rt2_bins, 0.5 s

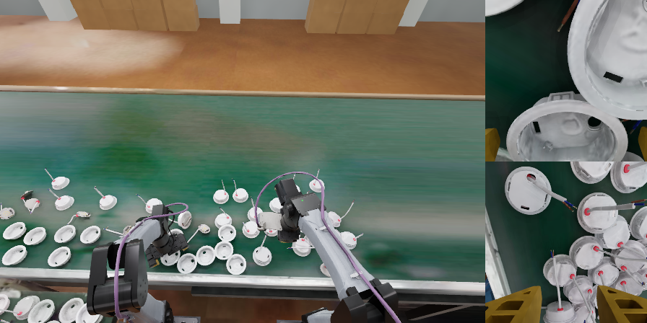R 274 -147 184, 20 4 -98, 98 -4 20, 35. L 235 273 24, -1 0 -100, 55 -83 0, 92. Camera -72 -12 902, 68 2 -74, 3 -100 1

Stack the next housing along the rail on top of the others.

0 128 128 128 128 128 128 157 128 127 128 129 126 127 89
